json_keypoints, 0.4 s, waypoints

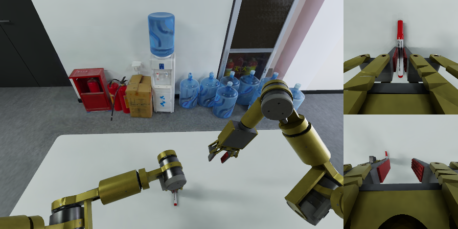R 426 -187 241, 1 26 -96, 0 -96 -26, 48. L 392 -17 20, 11 -9 -99, 3 -100 9, 11. Base. Camera 60 1 827, 73 -1 -68, 0 -100 0
{"right": {"points": [425.0, -218.1, 356.4, 426.4, -153.8, 249.6, 426.5, -219.5, 231.7]}, "left": {"points": [378.6, -6.6, 138.4, 392.2, -32.5, 21.0, 391.3, -1.6, 18.2]}, "base": [0.0, 0.0, 0.000]}

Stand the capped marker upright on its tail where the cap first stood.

{"right": {"points": [424.8, -218.1, 356.4, 426.4, -153.1, 249.7, 426.5, -220.3, 231.5]}, "left": {"points": [378.7, -6.7, 138.5, 392.6, -42.8, 22.0, 390.9, 8.7, 17.3]}}
